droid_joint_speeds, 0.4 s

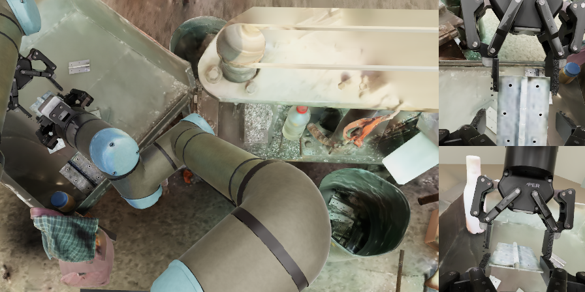R joints 132 -56 102 -196 -81 169, 460 402 199, 52 69 -50, 83 -55 10, 64. L joints 104 -69 87 -84 -109 -34, 486 431 181, -31 -40 -86, -80 61 0, 87. Camera 80 -1 990, 36 2 -93, 3 -100 -1

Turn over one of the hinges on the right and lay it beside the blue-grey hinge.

[0.00, 0.00, 0.00, 0.00, 0.00, 0.00, 0.49, 0.00, 0.01, 0.00, 0.00, 0.00, 0.00, 0.47]
